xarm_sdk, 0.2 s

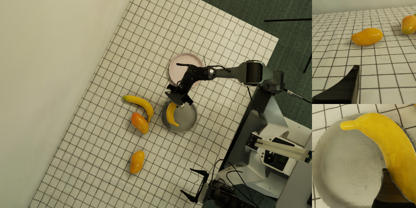R 387 -1 62, 2 58 -81, 97 -20 -13, 34. L 177 307 130, 94 5 -33, 1 -99 -11, 100. Camera 433 118 1435, 3 -5 -100, -90 -44 0
right.set_servo_cartesian([387.0, -0.8, 61.6, -171.2, -34.6, 73.3])
right.set_gripper_position(287)
left.set_servo_cartesian([176.8, 306.8, 129.8, -162.5, -69.6, -15.7])
left.set_gripper_position(850)

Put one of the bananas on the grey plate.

right.set_servo_cartesian([382.4, 8.4, 50.1, -171.0, -34.3, 72.9])
right.set_gripper_position(231)
